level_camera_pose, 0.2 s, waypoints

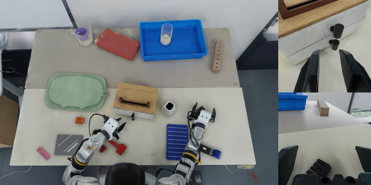R 325 1051 320, 37 17 91, 93 -6 -36, 82. L -84 991 231, 61 46 65, 73 0 -69, 24. Camera 1085, -1 94 35, 100 1 0
R581763330537517591593494464082 L479748308561546565573500431024

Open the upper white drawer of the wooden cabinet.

L482745308564543564570500429024
